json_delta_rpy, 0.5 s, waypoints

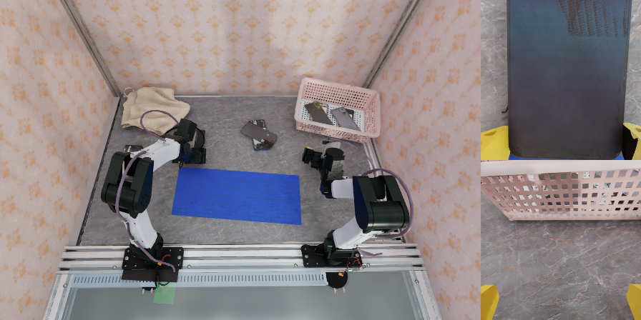R 385 -318 61, 88 -11 -46, -17 -98 -10, 93. L 379 203 32, 36 -5 -93, -3 -100 4, 75. Camera -166 27 945, 50 -2 -86, -1 -100 2

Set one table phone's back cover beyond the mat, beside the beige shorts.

{"right": {"position": {"x": 0.1, "y": 0.0, "z": 0.2}}, "left": {"position": {"x": 11.6, "y": -1.3, "z": -0.6}, "rotation": {"roll": 1.0, "pitch": -1.7, "yaw": 0.8}, "grip": 0.60}}
